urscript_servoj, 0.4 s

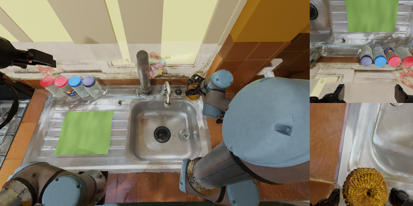R joints 74 -79 137 -166 -81 -25, 494 -259 44, 34 7 -94, -20 98 0, 88. L joints 73 -126 112 -103 -82 -15, 379 359 434, 48 0 -87, 0 100 0, 87. Camera 69 -1 770, 44 -1 -90, -2 -100 0
servoj([1.2913, -1.3777, 2.3980, -2.9006, -1.4112, -0.4446]) # right
rq_move(0) # right
servoj([1.2732, -2.1911, 1.9483, -1.8049, -1.4317, -0.2538]) # left
rq_move(1) # left

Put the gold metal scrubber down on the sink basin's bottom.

servoj([1.2943, -1.2747, 2.4146, -3.0251, -1.4091, -0.4412]) # right
rq_move(13) # right
